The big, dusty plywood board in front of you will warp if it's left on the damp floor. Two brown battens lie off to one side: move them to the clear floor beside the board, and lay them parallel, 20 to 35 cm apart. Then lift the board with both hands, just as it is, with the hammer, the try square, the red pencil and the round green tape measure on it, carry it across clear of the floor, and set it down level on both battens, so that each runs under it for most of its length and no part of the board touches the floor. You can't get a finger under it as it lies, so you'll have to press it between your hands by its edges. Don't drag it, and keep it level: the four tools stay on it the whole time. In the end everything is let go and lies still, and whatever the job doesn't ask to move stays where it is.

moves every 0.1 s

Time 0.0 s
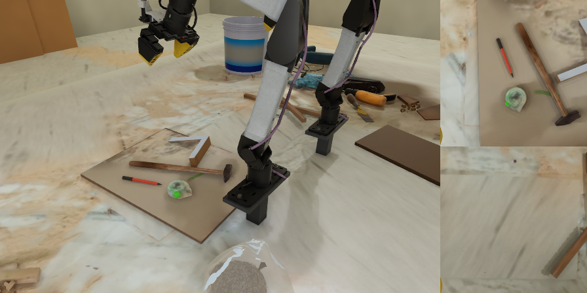C530 R549562571462589526556500583094 L468559457461588525558503582094

R504507508498503499461
R508515515497505498461
R515529529493510496480
R519540540491513495500
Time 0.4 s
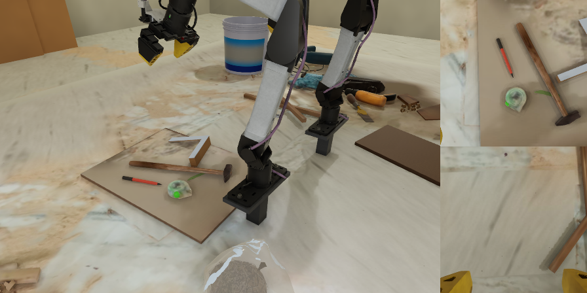C530 R552565575466590526561501579056 L468559457461588525558503582094

R520545547490514494500
R520546548490514495500
R520545549490514495500
R522545549490515495500
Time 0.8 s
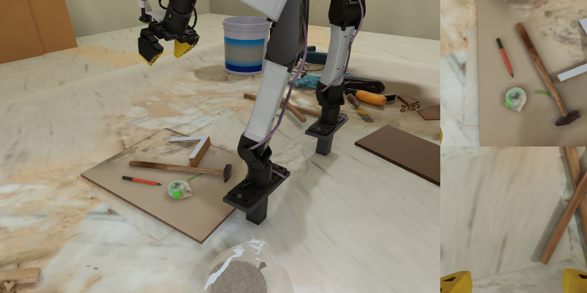C530 R560581591478596519575505566056 L468559457461588525558503582094

R523546549490515494500
R524545549491516494500
R525541551492517494500
R525539553493518494500
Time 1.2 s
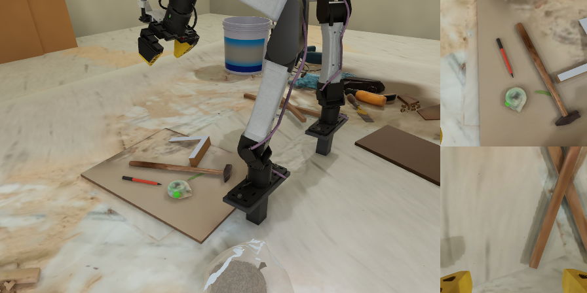C530 R567598606487599508585507553056 L468559457461588525558503582094

R525541551492519493500
R525545547490520492500
R523551538490518492500
R522556531491517493500
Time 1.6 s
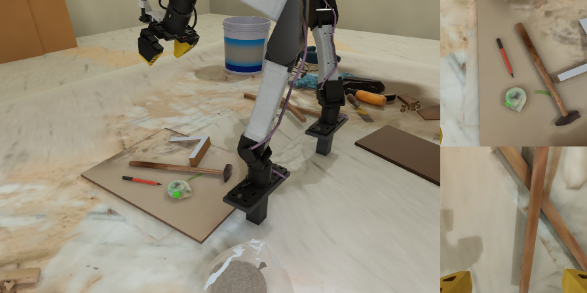C530 R574616624495600500594505534056 L468559457461588525558503582094

R518560519494511495500
R514562515497507497500
R509553510499504498500
R506547505500503498500
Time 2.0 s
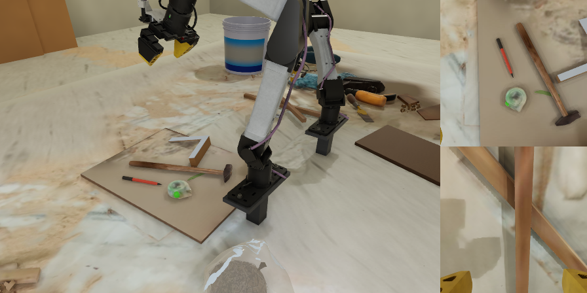C530 R577634628497600496596504528056 L468559457461588525558503582094

R505530503
R505516501
R504507501
R505506498
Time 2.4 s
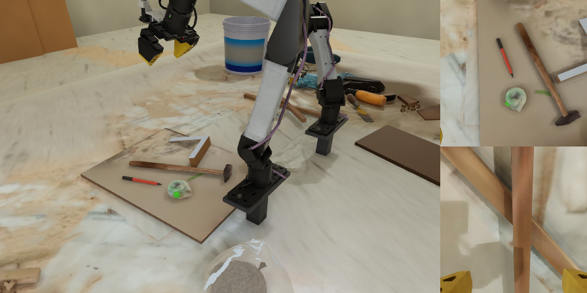C530 R577639630497600499596503527056 L468559457461588525558503582094

R505506495497501499500
R505506494496501499500
R505506493496501498500
R505506493496501498500
R505506493496501499500
R505506493496501499500
R505506493496501499500
R505506493496501499500
R505506493496501498500
R505506493496501499500
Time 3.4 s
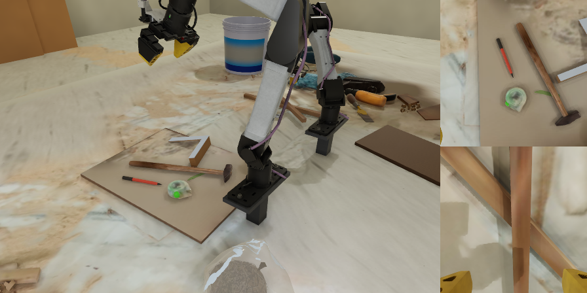C530 R577639631497600500596503527056 L468559457461588525558503582094

R504505493496501499500
R504505494496501499500
R503505494496501499500
R503504493496501499500
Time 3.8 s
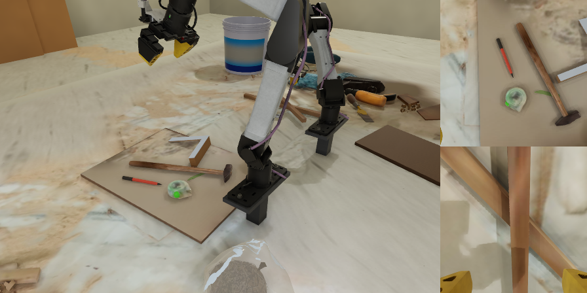C530 R578640630497600499596503527056 L468559457461588525558503582094

R503503494497501499500
R503502495497501499500
R502502495497501499500
R502502495497501499500
R502502495
R503502495
R502502495
R503510495
R503518495
R504530496497500499500
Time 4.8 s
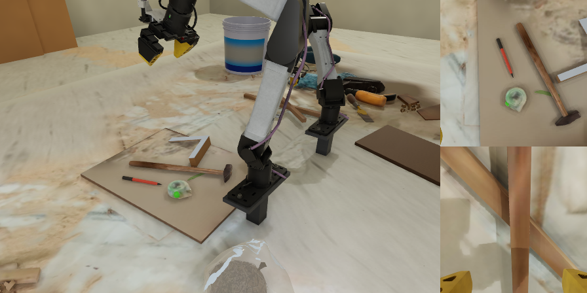C530 R578641630497600498596503527056 L468559457461588525558503582094

R504539497
R504540498
R503538500
R502531502
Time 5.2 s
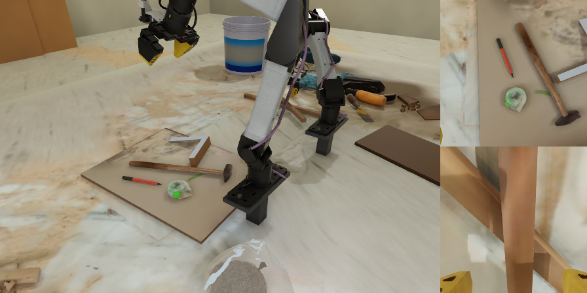C530 R579654628498600494596503526056 L468559457461588525558503582094

R501527504
R502517503
R502510502
R502505500500499499460
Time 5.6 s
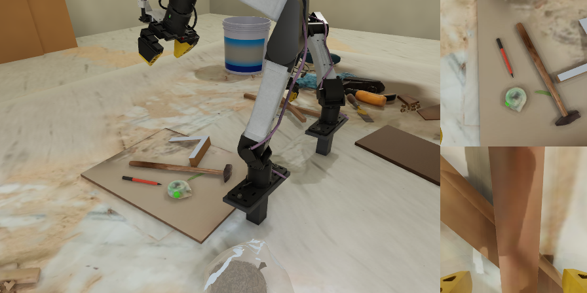C530 R579659629498600496596503526056 L468559457461588525558503582094

R502503499500499499460
R502503498499499499464
R502504497499499499482
R502504497499499499482
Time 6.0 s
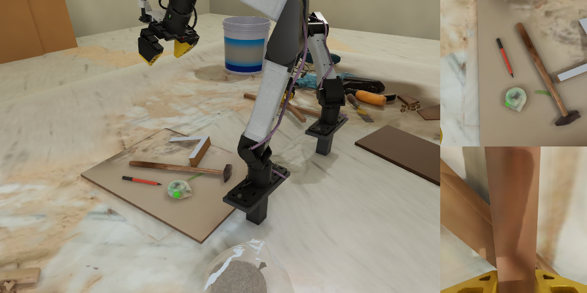C530 R579659629498600497596503526019 L468559457461588525558503582094

R502504497499499499482
R502491496
R502478496
R496464491499498499490
R491450485499497499490
R480449479501489500490
R470456472502483500490
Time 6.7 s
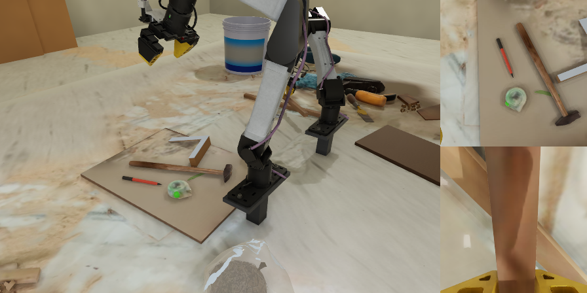C530 R577650625499600496595503530019 L468559457461588525558503582094

R460474462501477500490
R457487456500475500490
R456492458501475501490
R456491463504475502490
